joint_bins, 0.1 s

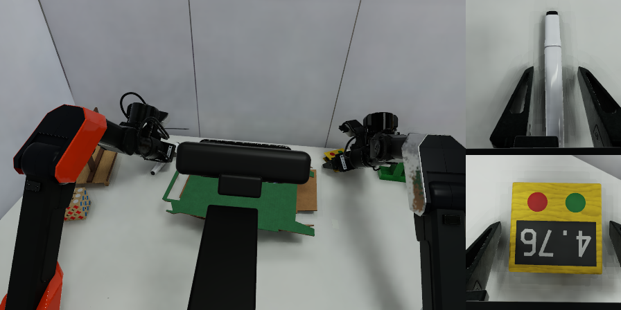R joints 3 139 -104 11 19 -19, 569 -260 10, 63 34 -70, 47 -88 -1, 94. L joints -8 125 -82 -3 -5 4, 527 250 22, 69 -16 -70, -22 -97 0, 38. Camera -154 -37 593, 77 10 -63, 13 -99 0

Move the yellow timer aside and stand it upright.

128 128 128 128 128 128 236 128 128 126 130 128 128 103
